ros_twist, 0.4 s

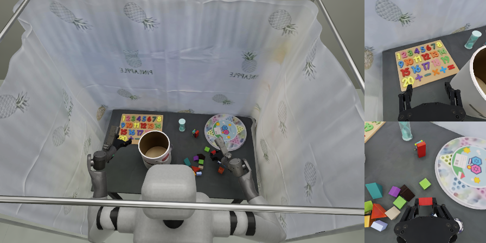R 451 -207 93, 62 35 -70, 51 -86 1, 28. L 471 329 211, 79 -20 -58, -25 -97 -1, 72. Camera -121 -33 1366, 53 2 -85, 4 -100 0

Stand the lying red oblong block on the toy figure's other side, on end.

right_twist: {linear: {x: 0.078, y: 0.042, z: 0.040}, angular: {x: 0.04, y: -0.37, z: 0.16}}
right_gripper: {position: 0.014}
left_twist: {linear: {x: 0.000, y: 0.000, z: 0.000}, angular: {x: 0.00, y: 0.00, z: 0.00}}
left_gripper: {position: 0.072}
